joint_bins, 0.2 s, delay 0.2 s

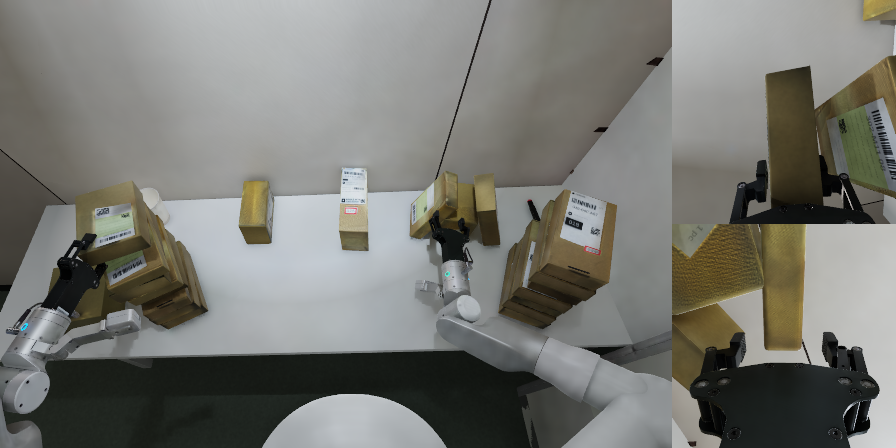R joints 72 54 -99 -104 -87 34 50, 604 -244 180, 99 -6 -12, 10 93 35, 65. L joints 49 57 -76 -116 5 -11 -38, 416 493 397, 98 -10 -14, -14 1 -99, 45. Camera 105 -3 1030, 50 5 -87, 2 -100 -4

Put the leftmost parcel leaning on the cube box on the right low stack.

128 128 128 128 128 128 128 231 128 128 127 130 128 126 128 0
